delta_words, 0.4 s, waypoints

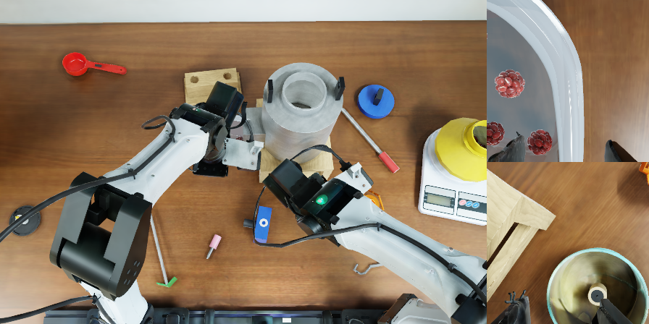R 151 793 219, 24 88 41, 61 20 -77, 26. L -70 826 309, 1 99 15, -6 15 -99, 44. Camera 898, -1 94 35, 100 1 0

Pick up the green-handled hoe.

R left 4 up 15 away 5 tipaway 3 tipleft 1 L left 1 up 23 near 3 tipaway 0 open 1
